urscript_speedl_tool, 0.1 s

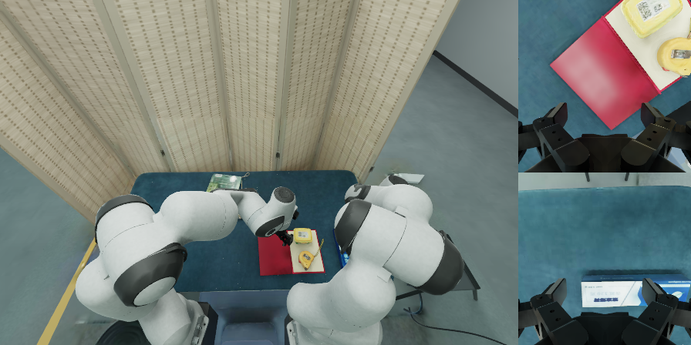R 491 931 480, -1 100 -1, -1 -1 -100, 85. L 75 911 411, -3 100 0, 80 2 -60, 85. Camera 1077, 0 76 65, 100 0 0

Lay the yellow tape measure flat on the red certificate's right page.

speedl(in_tool([0.000, 0.000, 0.000, 0.00, 0.00, 0.00]), a=5) # right
rq_move(0) # right
speedl(in_tool([-0.015, -0.023, -0.015, 0.00, 0.00, 0.00]), a=5) # left
rq_move(0) # left
